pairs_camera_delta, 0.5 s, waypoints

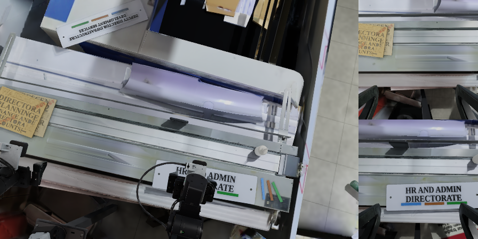R 41 188 929, 9 -34 94, 98 18 -3, 98. L -471 130 891, 10 -31 95, 98 20 -4, 98. Camera 1223, 0 -19 -98

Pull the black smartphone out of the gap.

R: position x=-50 y=-133 z=+153 rotation rx=+6.5 ry=+2.3 rz=+2.7
